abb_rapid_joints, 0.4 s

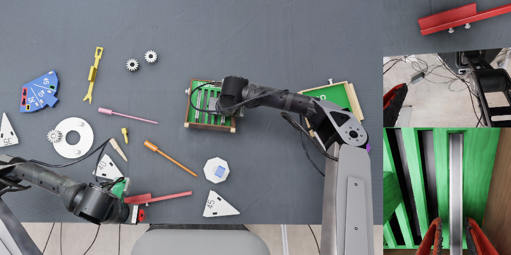R joints 22 161 -88 -16 -84 83, 429 -93 42, -7 2 -100, -14 -99 -1, 19. L joints -24 133 -20 6 89 -108, 134 196 157, -25 -6 -97, -8 -99 9, 98. Camera 279 0 995, 11 1 -99, -2 -100 -1
T_ROB_R: MoveAbsJ [21.7,160.6,-87.6,-16.3,-84.4,82.8], vmax, fine, tool0;
T_ROB_R: g_MoveTo 19.3;
T_ROB_L: MoveAbsJ [-23.6,133.4,-20.0,6.0,88.6,-108.2], vmax, fine, tool0;
T_ROB_L: g_MoveTo 98.4;

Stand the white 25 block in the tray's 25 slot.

T_ROB_R: MoveAbsJ [22.3,160.8,-87.7,-14.9,-85.1,82.4], vmax, fine, tool0;
T_ROB_R: g_MoveTo 18.8;
